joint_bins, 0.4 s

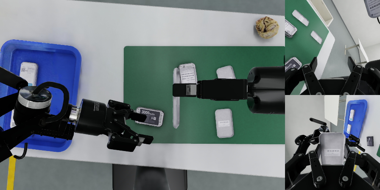R joints 53 -40 19 81 -42 49 16, 322 -31 358, -3 96 -28, 2 -28 -96, 59. L joints -55 31 6 -82 -95 22 42, 229 21 229, -20 -91 -37, -55 -21 81, 76. Camera 307 31 695, 1 1 -100, 4 -100 -1

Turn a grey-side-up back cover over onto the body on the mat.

128 128 128 128 128 128 128 153 171 127 79 126 112 148 129 222
